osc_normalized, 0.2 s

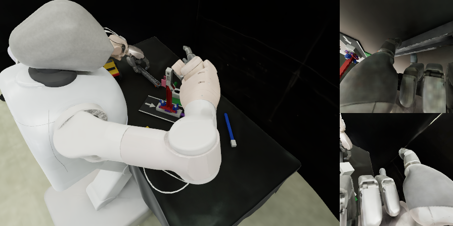R 475 -30 364, 20 97 11, -9 -9 99, 54, tips -53 -65 201, -49 -130 201, -22 -78 97, -3 -80 91, 16 -85 80. L 476 341 21, 1 -30 -95, 100 5 0, 37, tips -46 75 197, -45 121 197, -25 78 97, -3 80 93, 15 86 83. Camera -18 -594 950, 36 49 -79, 80 -61 -1

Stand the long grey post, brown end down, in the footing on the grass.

[0.000, 0.000, 0.000, 0.000, 0.000, 0.000, -0.20, 0.000, 0.000, 0.000, 0.000, 0.000, 0.000, 0.000, 0.000, 0.000, 0.000, 0.000, 0.000, 0.000, 0.000, 0.000, 0.000, -0.012, -0.033, 0.000, 0.000, 0.000, 0.27, 0.000, 0.000, 0.000, 0.000, 0.000, 0.000, 0.000, 0.000, 0.000, 0.000, 0.000, 0.000, 0.000, 0.000, 0.000]
